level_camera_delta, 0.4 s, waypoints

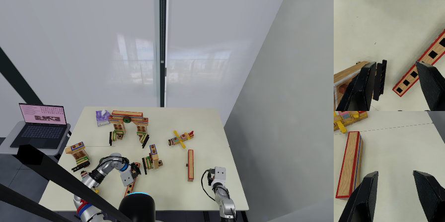R 270 849 341, 10 55 83, 99 1 -12, 41. L -142 851 325, 44 89 -8, -84 38 -38, 48. Camera 1000, 2 73 68, 100 -2 0

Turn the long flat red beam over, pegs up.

R500500500500500500501 L470541500517546535499
